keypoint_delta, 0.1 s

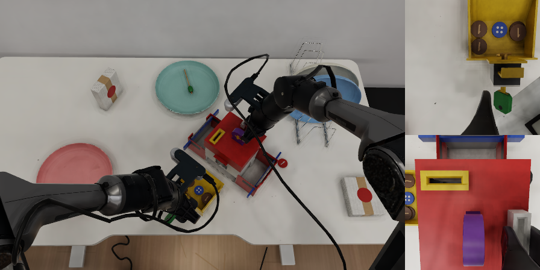R 135 702 370, -19 97 15, 62 0 78, 15. L -42 730 195, 14 98 17, 78 0 -63, 56. Camera 854, 2 90 44, 100 -2 0

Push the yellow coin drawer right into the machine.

R498508499509500511491500488 L500500500497500503504500497
